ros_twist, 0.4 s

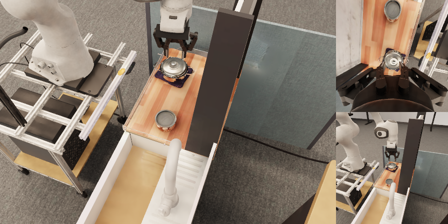R 340 106 221, 1 -1 -100, -98 -21 -1, 43. Camera 567 -563 943, -19 52 -83, 94 35 0

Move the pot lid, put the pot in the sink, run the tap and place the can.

twist: {linear: {x: 0.001, y: -0.001, z: 0.000}, angular: {x: 0.00, y: 0.01, z: 0.00}}
gripper: {position: 0.043}
